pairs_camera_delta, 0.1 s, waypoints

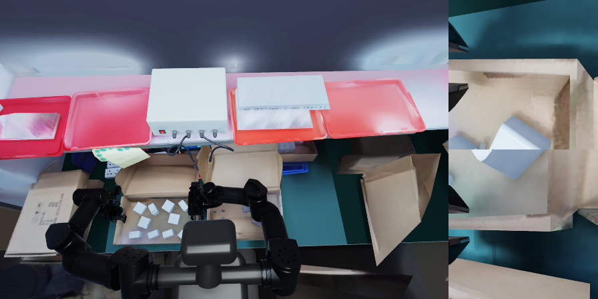R -144 371 1321, 2 71 70, 100 -4 2, 27. L -561 383 1315, 1 60 80, 100 -1 -1, 35. Camera 1411, 0 -40 -92

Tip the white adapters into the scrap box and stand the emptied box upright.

R: position x=+0 y=+7 z=+5 rotation rx=-0.2 ry=-0.2 rz=-0.1 grip=-1 | L: position x=-3 y=+5 z=+5 rotation rx=-0.1 ry=-0.2 rz=+0.7 grip=-1
